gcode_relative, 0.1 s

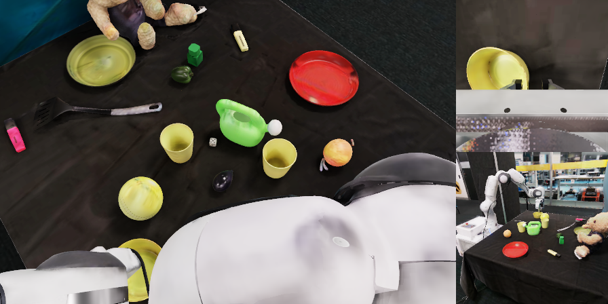R 433 377 55, -1 -24 -97, 0 97 -24, 31. Camera 244 245 761, 35 -30 -89, -64 -77 1

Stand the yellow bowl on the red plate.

G91 G1 X0.4 Y-0.9 Z-2.4 A0.0 B0.0 C0.0 S30.2
